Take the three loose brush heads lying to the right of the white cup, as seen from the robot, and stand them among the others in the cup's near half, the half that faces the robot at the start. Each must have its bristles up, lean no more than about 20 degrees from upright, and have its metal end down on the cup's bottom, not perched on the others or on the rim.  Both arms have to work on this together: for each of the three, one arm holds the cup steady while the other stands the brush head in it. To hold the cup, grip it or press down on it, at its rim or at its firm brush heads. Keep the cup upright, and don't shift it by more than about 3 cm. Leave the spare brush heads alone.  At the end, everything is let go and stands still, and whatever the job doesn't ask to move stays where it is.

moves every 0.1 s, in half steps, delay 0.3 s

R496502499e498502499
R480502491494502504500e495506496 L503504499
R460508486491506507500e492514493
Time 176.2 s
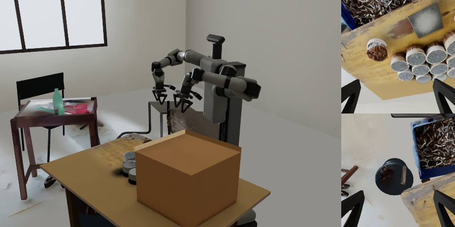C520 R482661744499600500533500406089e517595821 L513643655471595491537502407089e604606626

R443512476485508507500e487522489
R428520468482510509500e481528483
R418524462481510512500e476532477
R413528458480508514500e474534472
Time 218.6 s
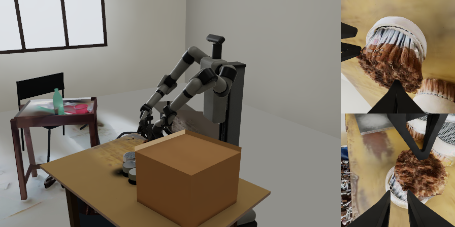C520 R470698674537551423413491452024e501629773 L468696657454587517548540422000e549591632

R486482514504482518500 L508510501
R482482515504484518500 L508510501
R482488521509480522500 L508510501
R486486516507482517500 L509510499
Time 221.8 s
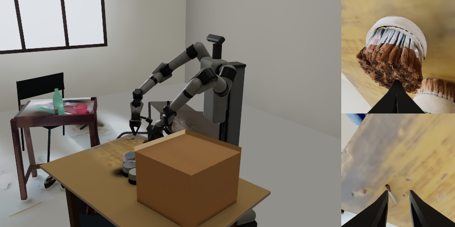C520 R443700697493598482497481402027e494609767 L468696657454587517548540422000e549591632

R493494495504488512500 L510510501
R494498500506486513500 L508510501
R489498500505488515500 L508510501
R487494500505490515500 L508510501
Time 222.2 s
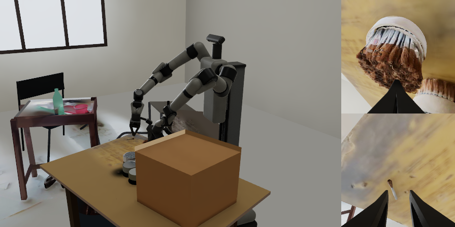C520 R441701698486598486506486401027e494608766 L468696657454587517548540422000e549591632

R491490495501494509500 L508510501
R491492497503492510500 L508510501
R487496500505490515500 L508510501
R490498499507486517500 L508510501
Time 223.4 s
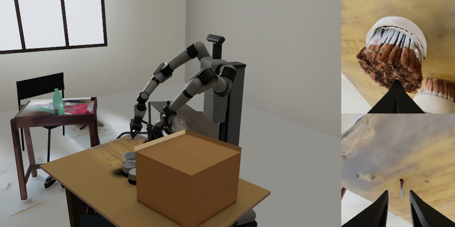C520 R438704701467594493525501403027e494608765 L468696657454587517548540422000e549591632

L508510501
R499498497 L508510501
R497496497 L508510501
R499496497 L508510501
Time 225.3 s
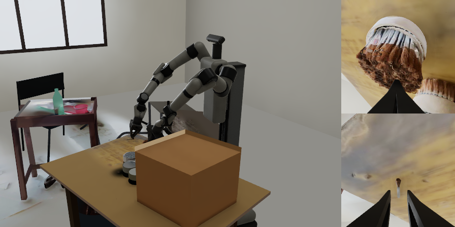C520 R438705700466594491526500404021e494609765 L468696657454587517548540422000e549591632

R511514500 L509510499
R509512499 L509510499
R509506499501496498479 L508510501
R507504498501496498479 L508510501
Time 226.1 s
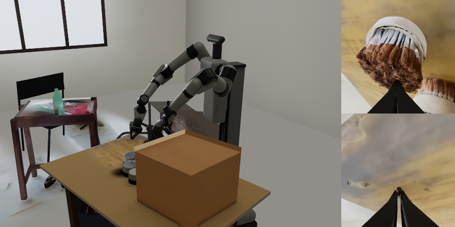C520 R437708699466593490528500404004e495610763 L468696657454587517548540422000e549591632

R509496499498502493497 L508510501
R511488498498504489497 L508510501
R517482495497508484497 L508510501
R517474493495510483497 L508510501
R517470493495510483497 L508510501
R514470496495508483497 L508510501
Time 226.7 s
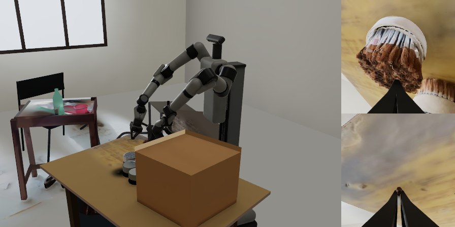C520 R439708699470595489526497403004e494610763 L468696657454587517548540422000e549591632

R515474495495508483497 L508510501
R519476494495510483497 L508510501
R523474489496510482497 L508510501
R518476491495508485497 L508510501
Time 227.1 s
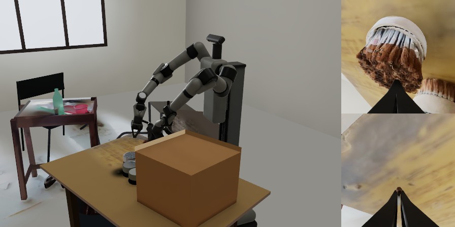C520 R442704697479597486517489402004e494609765 L468696657454587517548540422000e549591632

R518476491492512480497 L508510501
R522478491490516473497 L508510501
R513484494494510481497 L508510501
R520492497494510481497 L508510501
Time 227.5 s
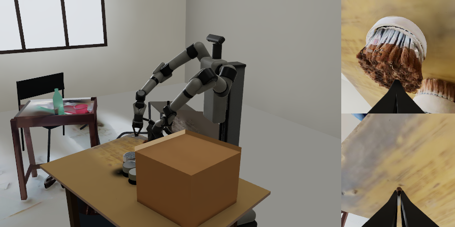C520 R446700694488598482508483402004e494608766 L468696657454587517548540422000e549591632

R527494495490516473497 L508510501
R518492496492512480497 L508510501
R517490495494512481497 L508510501
R522488491492516476497 L508510501
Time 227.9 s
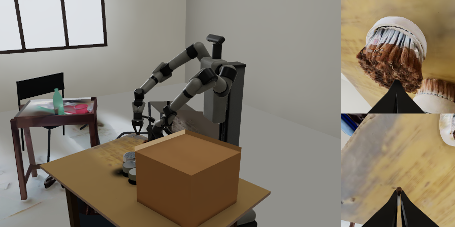C520 R449697691499597476494476403004e494608767 L468696657454587517548540422000e549591632

R516490491491512482497 L508510501
R513490494491514482497 L508510501
R519488490490518475497 L508510501
R513490494494514481497 L508510501
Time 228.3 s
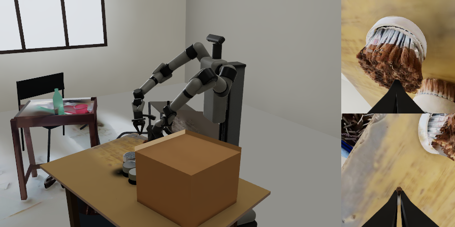C520 R453695689510595470482472406004e494610768 L468696657454587517548540422000e549591632

R515492493494514481497 L508510501
R519490488490518475497 L508510501
R513492492491512482497 L508510501
R515494495491514482497 L508510501
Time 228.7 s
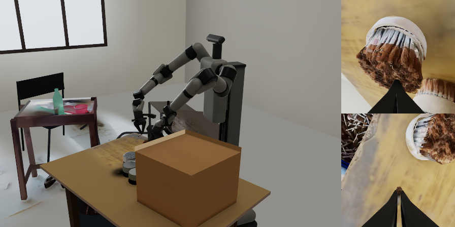C520 R456694687519591463468470410004e494612770 L468696657454587517548540422000e549591632

R519490488490518475497 L508510501
R514492490492514480497 L508510501
R513494492494514481497 L508510501
R519490488489518477497 L508510501
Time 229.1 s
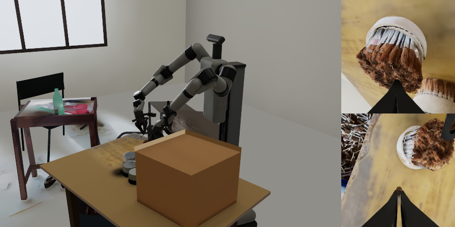C520 R460693684527584454455469417004e495614772 L468696657454587517548540422000e549591632

R513492492491512482497 L508510501
R513496494491512482497 L508510501
R510490489490516480497 L508510501
R512494491491516482497 L508510501
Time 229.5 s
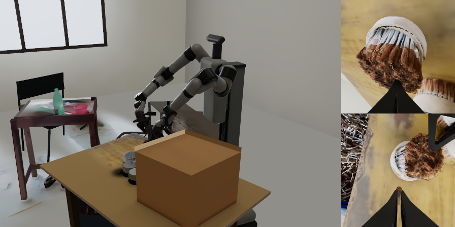C520 R464692681533577446442471424004e496617773 L468696657454587517548540422000e549591632

R512494491491514484497 L508510501
R510492489491514484497 L508510501
R510494489491514484497 L508510501
R507494492492512487497 L509510499
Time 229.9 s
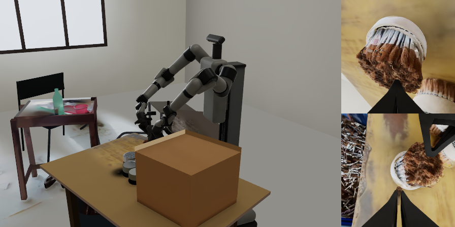C520 R467691680537570439432476431004e497619775 L468696657454587517548540422000e549591632

R505494493492512487497 L508510501
R503494492491512484497 L508510501
R503494491491514484497 L508510501
R505496493492512487497 L508510501
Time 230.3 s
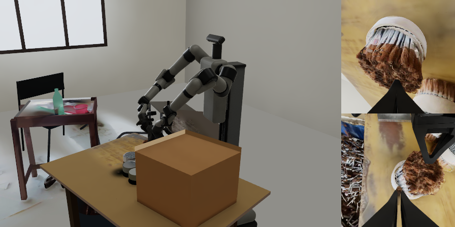C520 R470691678539563433425480437004e498622777 L468696657454587517548540422000e549591632

R501494496494508494497 L508510501
R499494496494508492497 L508510501
R499494496492512487497 L508510501
R502496494491514482497 L508510501
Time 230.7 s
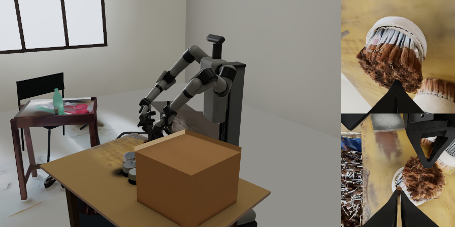C520 R472691676539556427419484444004e499624778 L468696657454587517548540422000e549591632

R501496496493512485497 L508510501
R499494496492514487497 L508510501
R498492493490514486497 L508510501
R500496494491514484497 L508510501
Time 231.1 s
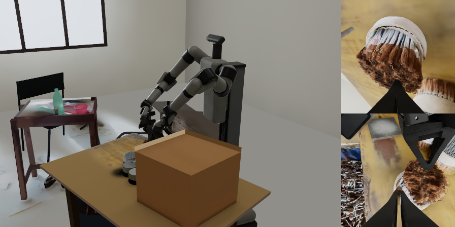C520 R473691675540550423414490450004e500626779 L468696657454587517548540422000e549591632

R499498496492512487497 L508510501
R499496496493510489497 L508510501
R498496495494510492497 L509510499
R495496496496508494497 L508510501
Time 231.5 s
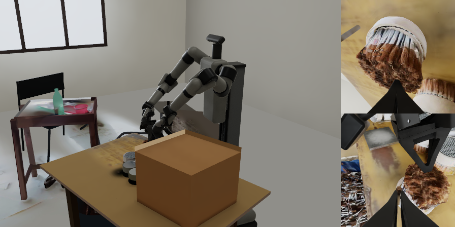C520 R475691674538542417410497457004e502629780 L468696657454587517548540422000e549591632

R496494499497504497497 L508510501
R494494500 L508510501
R491492501 L508510501
R491492501 L508510501
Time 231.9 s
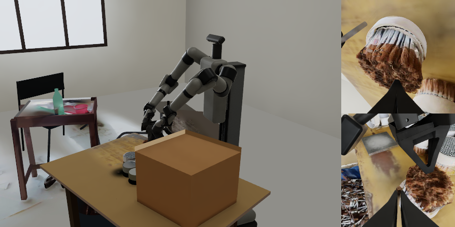C520 R476692673536538415408500461004e503631780 L468696657454587517548540422000e549591632

R491492501 L508510501
R491492501 L508510501
R492494499 L511510500
R492492499 L508510501
R496496501 L508510501
R497496501 L508510501
R497496501 L508510501
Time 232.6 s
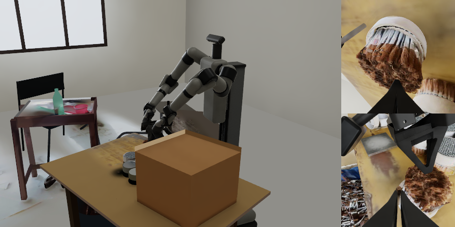C520 R475691673536538414408500462004e503631780 L468696657454587517548540422000e549591632

R498496499 L508510501
R498496499 L508510501
L508510501
R498496499 L508510501
L508510501
L510510501
L508510501
R492500493 L508510501
R486500485 L508510501
R490500486 L508510501
R498504487 L508510501
R496508488 L508510501
R495508490 L508510501
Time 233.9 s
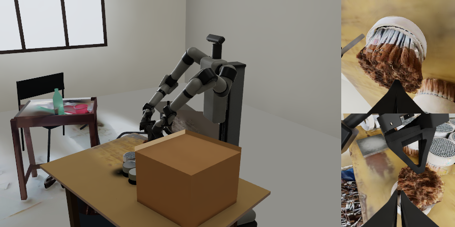C520 R472690672534537413407500464004e503631779 L468696657454587517548540422000e549591632

R502510488 L508510501
R503514491 L508510501
R505514493 L508510501
R506510496 L508510501
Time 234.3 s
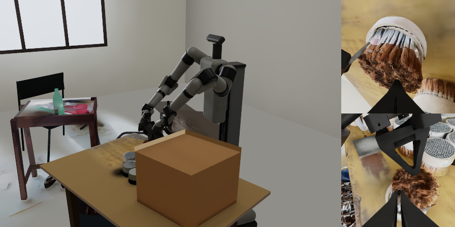C520 R471691670534537413407500464004e503632776 L468696657454587517548540422000e549591632

R506508496 L508510501
R508506496495496502497 L508510501
R508506494495496502497 L508510501
R508508496 L508510501
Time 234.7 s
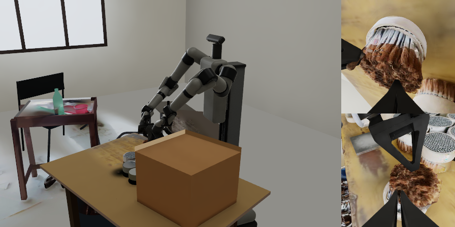C520 R470695670534538414407502464004e503633774 L468696657454587517548540422000e549591632

R508506496 L508510501
R508504496497494501497 L508510501
R508504494497494501497 L508510501
R508504494497496503497 L508510501
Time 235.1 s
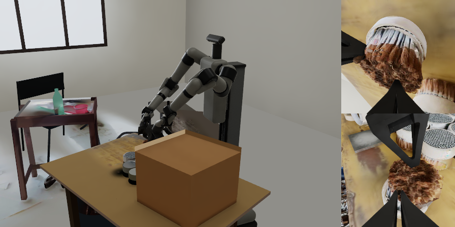C520 R470697670533538414406501465004e504635773 L468696657454587517548540422000e549591632

R508504494497496503497 L508510501
R508506496 L508510501
R506504496 L508510501
R506500496495496502497 L508510501
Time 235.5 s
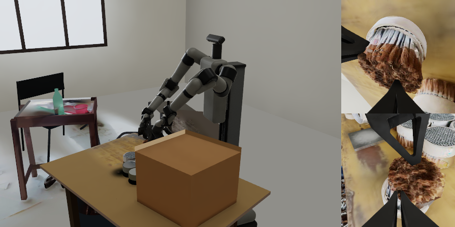C520 R470698670534538414407502464004e504635772 L468696657454587517548540422000e549591632

R506498496495496502515 L508510501
R508498496497496501515 L508510501
R510496495497494501512 L508510501
R508496496497494501500 L508510501
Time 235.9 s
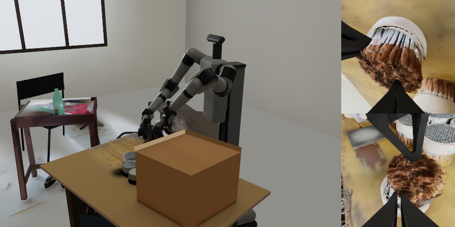C520 R470700670533538413406501465005e504636771 L468696657454587517548540422000e549591632

R508496496 L508510501
R506496496 L508510501
R508496496 L508510501
R506496496 L508510501
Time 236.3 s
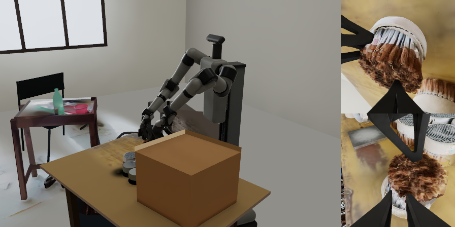C520 R470700669534537414407502464017e504636771 L468696657454587517548540422000e549591632

R505496498 L508510501
R507496498 L508510501
R507494498 L508510501
R507496498 L508510501
R508496496 L508510501
R508496496 L508510501
R507496498 L508510501
R507496498 L508510501
R507496498 L508510501
R507496498 L508510501
R508496496 L508510501
R508496496 L508510501
R506494500 L506508500
R505492504 L504504499
R504484508 L503502499
R499480515 L501500498
R496476518 L499498497
R495474520 L496498499
R501480515 L496496499
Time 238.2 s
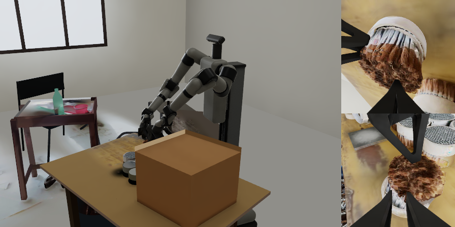C520 R470698670534537413407501464017e504636772 L468696657454587517548540422000e549591632

R500484517 L494494498
R502484518 L492492497
R501484515 L491490497
R501482515502496501522 L489486496
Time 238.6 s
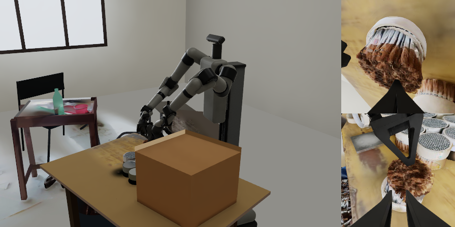C520 R468693673533536413407500464017e503634776 L468696657455588517548540422000e548591632

R504482514502496501522 L486484497
R504482514502496501513 L484482497
R499480515 L484472497
R499478515 L484462497
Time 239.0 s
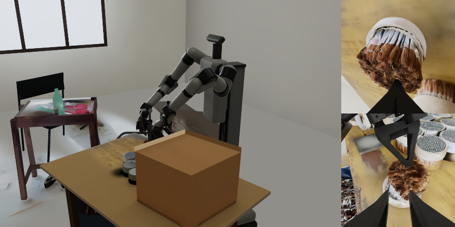C520 R467690676533536413407500464032e503631779 L469696657456588518549540422000e548590633

R500480513 L486462497
R502484511 L486462497499500502540
R505488510 L489458496499500502540
R506490508 L487458495501498504532
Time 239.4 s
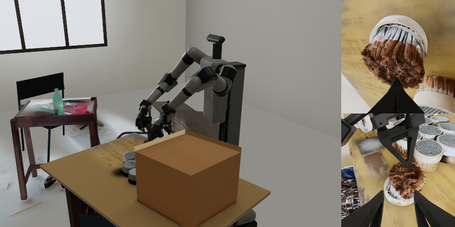C520 R466685678533536413407499464039e502629783 L468693657457589517548539422000e548588633

R504494506 L487466495501498504512
R507496505 L489474496
R508498503 L491478497
R508498501 L491476497
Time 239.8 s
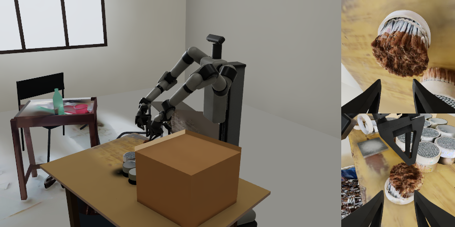C520 R465682680533536413407499464039e502627785 L468688657457588518548539421039e550585632

R506498500 L491476497
R506500500 L491480497
R506502502 L489484494
R508502503 L491486495
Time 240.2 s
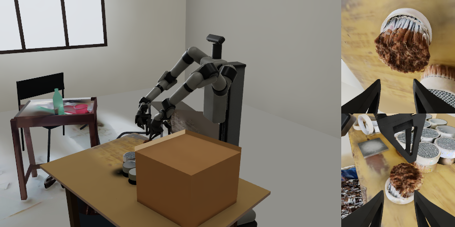C520 R465682680533536413407499464039e502626785 L468686657457588518548539421039e550584632

R508502503 L491488495
R508502501 L491486497
R509500499 L491486497
R509500499 L489486496
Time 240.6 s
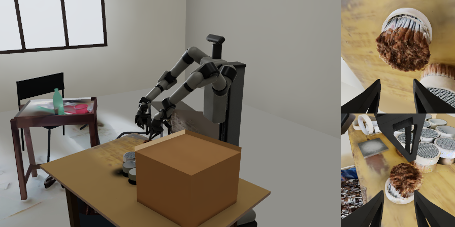C520 R465682681533536413407499464039e502626785 L468686657457588518548539421039e551583632

R506502500 L489486496
R506502500 L489488496
R506502500 L489488496
R506502500 L489488496
R506502500 L489488496
R506502500 L491488497
R506502500 L491488497
R504502499 L492490497
R504502499 L494492498
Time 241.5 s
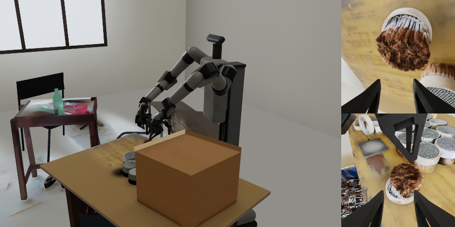C520 R465681681534536413407499464039e502626785 L468685657457588518548539422039e551583632

L494492498
L494492500
L494492500
L494492498
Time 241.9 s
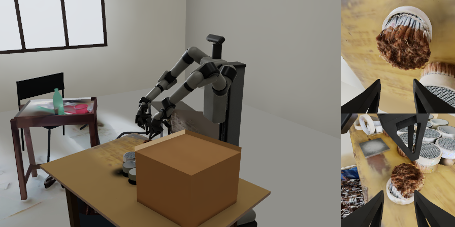C520 R466681681534536413407499463039e502626785 L468685657457588518548539422039e551583632

L494492498
L494492500
L494492500
L494492498
L494494498
